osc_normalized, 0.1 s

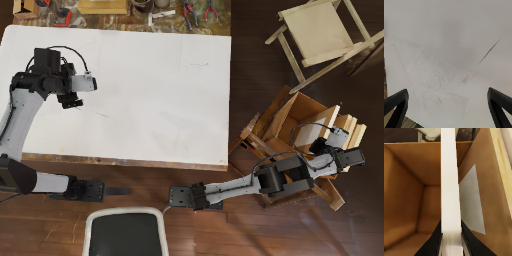R 255 -736 -3, 63 -22 -75, -41 -91 -8, 16. L 361 218 185, 36 -1 -93, -91 -24 -34, 98. Camera 20 -223 1039, 24 2 -97, 6 -100 -1

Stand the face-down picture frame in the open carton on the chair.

[-0.009, -0.015, 0.002, 0.013, -0.005, -0.001, 1.00, 0.000, 0.000, 0.000, 0.000, 0.000, 0.000, -1.00]
